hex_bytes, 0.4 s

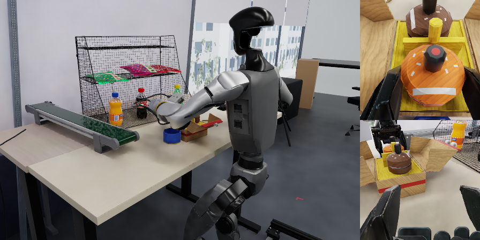R 173 346 1238, -93 10 -36, -36 0 93, 60. L 20 368 1096, 62 51 60, 69 2 -73, 50. Camera 443, 0 32 95, 100 -1 0

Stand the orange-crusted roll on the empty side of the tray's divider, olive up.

8008008008008008004577FE7FF7FC7FC7F67F5D44
